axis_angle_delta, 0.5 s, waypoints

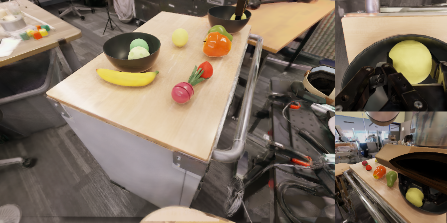R 416 -306 40, -4 0 -100, 5 100 0, 50. Camera 389 460 294, 27 -60 -75, -92 -40 -1

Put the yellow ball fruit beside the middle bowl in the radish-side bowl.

position: 1.1 -0.8 -0.5; rotation: -0.01 -0.92 0.40 2.4; gripper: 1.0
